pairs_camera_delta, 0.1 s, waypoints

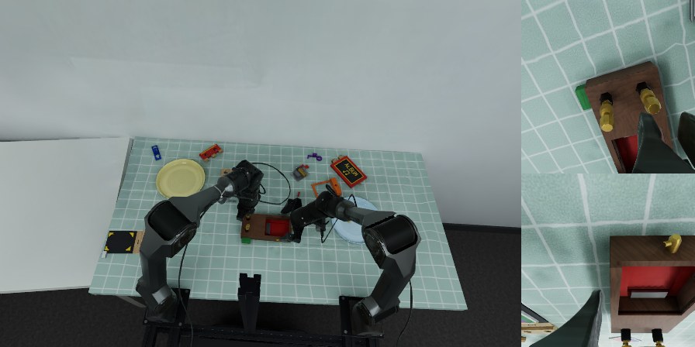R 83 178 1043, -53 42 74, -8 84 -53, 95. L -39 119 1008, -2 53 85, 40 -77 50, 25. Camera 1025, 3 -53 -85

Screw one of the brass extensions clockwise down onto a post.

R: position x=-10 y=+10 z=+16 rotation rx=+0.0 ry=+0.1 rz=-0.5 grip=+1 | L: position x=+0 y=+0 z=+0 rotation rx=+0.3 ry=+0.1 rz=-0.1 grip=+1
